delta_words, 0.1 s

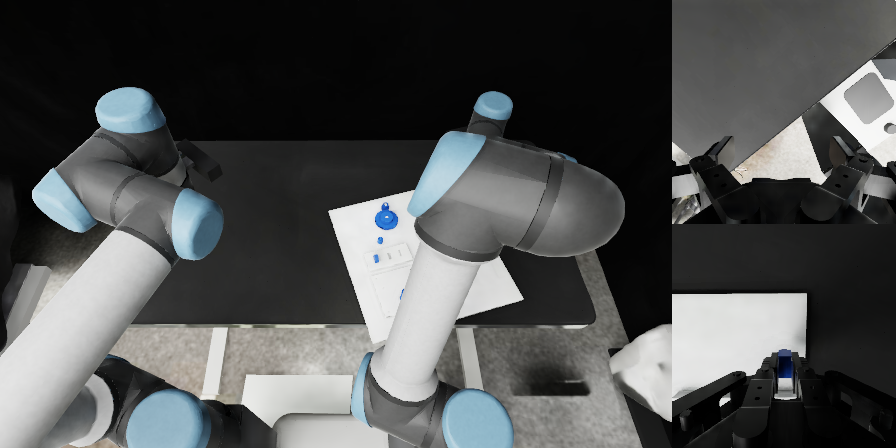R 331 889 685, 0 100 -1, 96 0 27, 11. L -284 654 407, -2 100 -4, 75 -1 -66, 85. Camera 942, -1 84 54, 100 1 0

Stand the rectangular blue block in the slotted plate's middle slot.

R right 1 up 9 tipaway 0 close 11 L right 0
